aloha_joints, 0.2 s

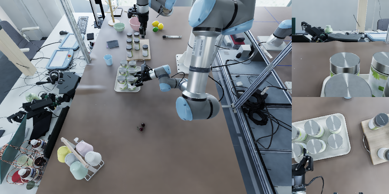R joints 34 -12 89 -127 112 76, 427 103 374, 0 0 -100, -20 -98 0, 36. L joints -19 -101 -94 -137 -39 -71, 522 305 90, 91 1 -42, 1 -100 0, 79. Camera 363 1110 1018, 3 -57 -82, -100 -4 -1
[-0.324, -1.767, -1.636, -2.387, -0.683, -1.240, 0.90, 0.587, -0.208, 1.550, -2.221, 1.963, 1.328, 0.41]

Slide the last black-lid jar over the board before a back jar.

[-0.335, -1.748, -1.693, -2.355, -0.693, -1.232, 0.90, 0.588, -0.215, 1.572, -2.236, 1.964, 1.256, 0.41]
